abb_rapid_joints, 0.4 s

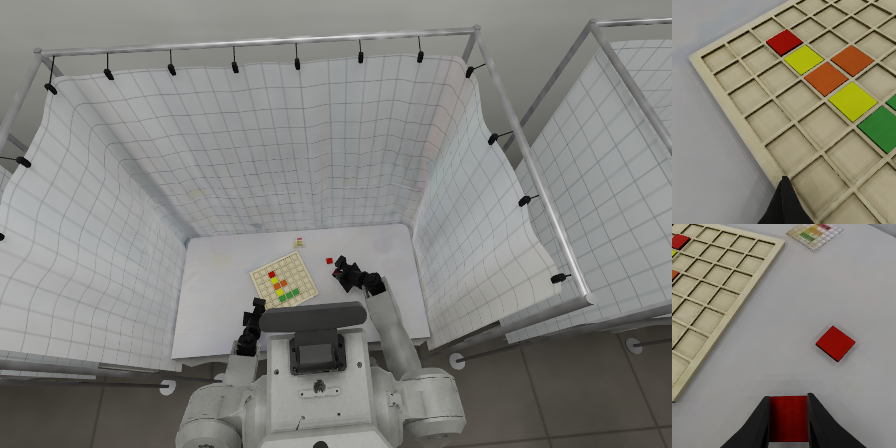R joints 13 -11 10 107 14 -34 46, 464 -59 47, 46 63 -62, 76 -64 -9, 22. L joints -38 14 -1 -118 -1 26 7, 358 239 19, 78 -13 -62, -24 -96 -11, 0. Camera 37 -30 1355, 44 -3 -90, -7 -100 0
T_ROB_R: MoveAbsJ [13.3,-11.3,10.4,106.5,14.2,-34.3,45.6], vmax, fine, tool0;
T_ROB_R: g_MoveTo 22.4;
T_ROB_L: MoveAbsJ [-38.5,13.8,-0.8,-117.8,-0.5,25.9,6.8], vmax, fine, tool0;
T_ROB_L: g_MoveTo 0.0;

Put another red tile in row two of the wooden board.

T_ROB_R: MoveAbsJ [2.4,-14.9,19.9,99.9,16.5,-31.0,54.7], vmax, fine, tool0;
T_ROB_R: g_MoveTo 15.6;
